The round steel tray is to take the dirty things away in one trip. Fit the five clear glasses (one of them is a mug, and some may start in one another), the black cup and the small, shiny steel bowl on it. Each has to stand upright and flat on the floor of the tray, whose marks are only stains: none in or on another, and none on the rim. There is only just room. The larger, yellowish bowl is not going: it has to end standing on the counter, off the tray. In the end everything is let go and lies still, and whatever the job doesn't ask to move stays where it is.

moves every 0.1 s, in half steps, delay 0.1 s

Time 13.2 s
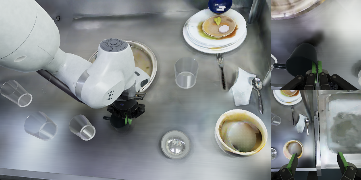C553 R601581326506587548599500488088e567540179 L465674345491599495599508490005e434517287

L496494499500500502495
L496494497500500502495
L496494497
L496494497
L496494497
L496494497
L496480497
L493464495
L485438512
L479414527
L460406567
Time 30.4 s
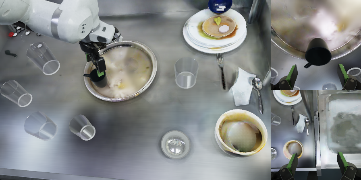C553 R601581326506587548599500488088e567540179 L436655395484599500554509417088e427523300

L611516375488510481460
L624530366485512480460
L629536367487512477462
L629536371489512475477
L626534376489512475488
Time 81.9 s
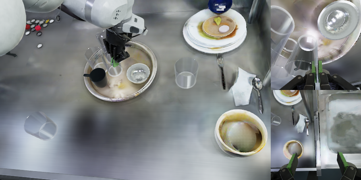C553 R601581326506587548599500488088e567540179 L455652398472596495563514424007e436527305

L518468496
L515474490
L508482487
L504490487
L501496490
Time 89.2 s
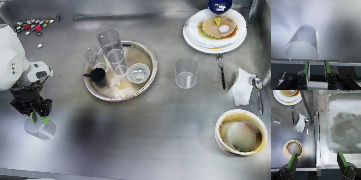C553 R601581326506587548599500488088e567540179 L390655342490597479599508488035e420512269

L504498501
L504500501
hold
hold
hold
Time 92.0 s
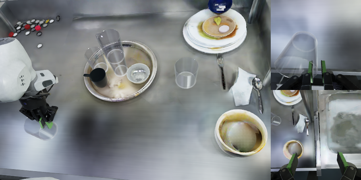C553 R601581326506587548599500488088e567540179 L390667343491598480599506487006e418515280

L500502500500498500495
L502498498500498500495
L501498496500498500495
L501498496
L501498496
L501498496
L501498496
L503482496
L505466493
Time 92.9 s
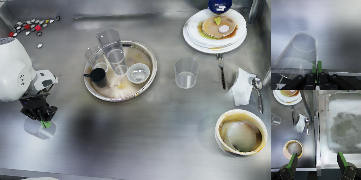C553 R601581326506587548599500488088e567540179 L389667343491598480599506488005e418515280

L528442499
L553418503
L603410521
L645412532
L672430541
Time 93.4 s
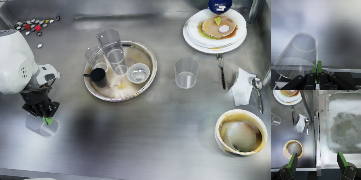C553 R601581326506587548599500488088e567540179 L399659346492597479599506490005e421514276

L683448542
L679462542
L673470545
L668474554
L665480564
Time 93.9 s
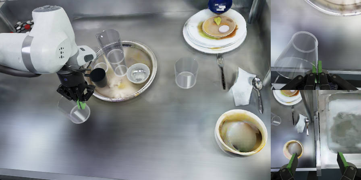C553 R601581326506587548599500488088e567540179 L433653354492598482599506489005e427514276

L657484583
L651486596
L620486608
L593484613
L557486598
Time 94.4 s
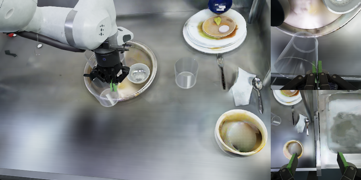C553 R601581326506587548599500488088e567540179 L459652370492598482599506488005e433518288

L530484579
L514484547
L505482524
L501480508
L498478500
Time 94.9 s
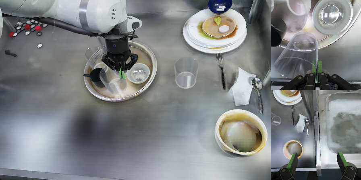C553 R601581326506587548599500488088e567540179 L463653380493598480599505489005e435522298

L498476500
L498476500
L500478500
L500484498
L500488496
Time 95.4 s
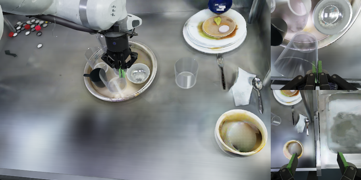C553 R601581326506587548599500488088e567540179 L463651381493598479599505489005e435522298

L497492494
L496494497
L494498497
L494500497
L494502497
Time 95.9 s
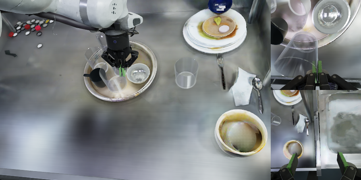C553 R601581326506587548599500488088e567540179 L464649381492598480599506489005e435522298

L495504495
L497502494
L500502496
hold
hold
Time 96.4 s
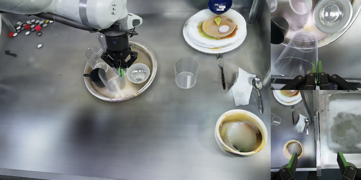C553 R601581326506587548599500488088e567540179 L463650380491597479599506488005e435522297

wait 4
L501508510
L502514518
L503528526
L502540534
L504554534
L506562533
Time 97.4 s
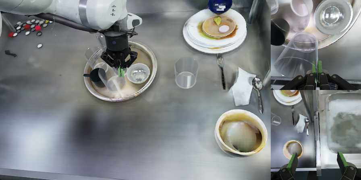C553 R601581326506587548599500488088e567540179 L462651382491598481599507488005e435523299

L508558529
L508550529
L509534527
L507522525
L507514523
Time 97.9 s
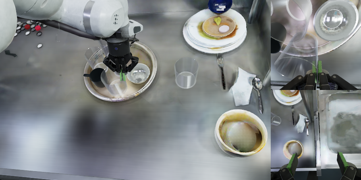C553 R601581326506587548599500488088e567540179 L463658383491598480599506488005e436525302

L507512523
L507512521
L507514521
L506514517
L504512514
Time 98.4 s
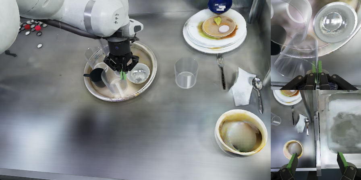C553 R601581326506587548599500488088e567540179 L463659385492598481599506488005e436526304

L503508506498500500516
L500502502498500500516
L500496496498500500516
L497494494498500500507
L497496490
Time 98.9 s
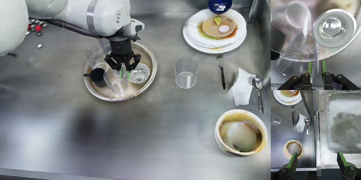C553 R601581326506587548599500488088e567540179 L464660387492598480599506488021e436528306

L497500490
L499500492
L499500494
L499500494
L499500494
L499500494
L499484492
L499468492
L503440490
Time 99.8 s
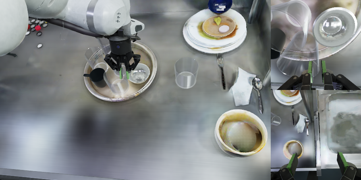C553 R601581326506587548599500488088e567540179 L463659386491597479599507488021e436527305

L508418487502500500500
L543406489508500499500
L577406488512500497500
L632432490516500496514
L668460491518502496514
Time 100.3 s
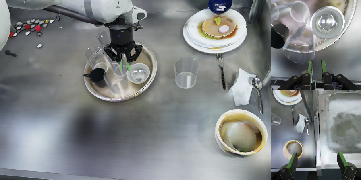C553 R601581326506587548599500488088e567540179 L471644385490598485599508488021e438523299

L691492496522502495514
L699512509526502495500
L698528522526502495500
L697538530525502493500
L684544536523500493500
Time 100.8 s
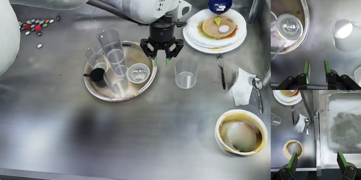C553 R601581326506587548599500488088e567540179 L507642381492600500599508488035e446524296

L670546537521500493500
L634540538516500496500
L603532536512500497500
L563520536507500495500
L534512534505498495500
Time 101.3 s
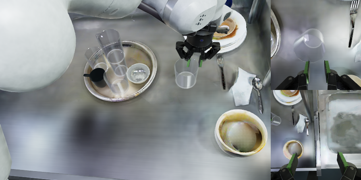C553 R601581326506587548599500488088e567540179 L530648382493599509599508487035e456531301

L518508530
L513506527
L515506522
L515506520
L512508517
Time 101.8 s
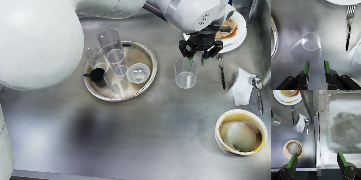C553 R601581326506587548599500488088e567540179 L531648385494599511599507488035e457532303

L510508513
L505506507
L502502504
hold
hold
